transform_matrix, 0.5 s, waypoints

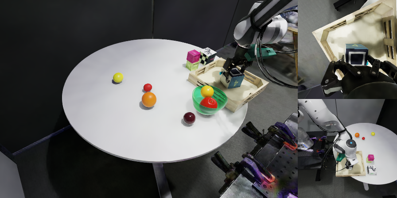R 505 -299 67, -2 1 -100, 39 92 0, 88. Camera 215 512 603, 55 -45 -70, -62 -78 1
matrix: -0.923 0.385 -0.016 0.505 0.385 0.923 0.008 -0.299 0.018 0.001 -1.000 0.067; gripper: 0.088

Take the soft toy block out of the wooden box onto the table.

matrix: -0.925 0.381 0.004 0.510 0.381 0.925 0.000 -0.301 -0.003 0.002 -1.000 0.058
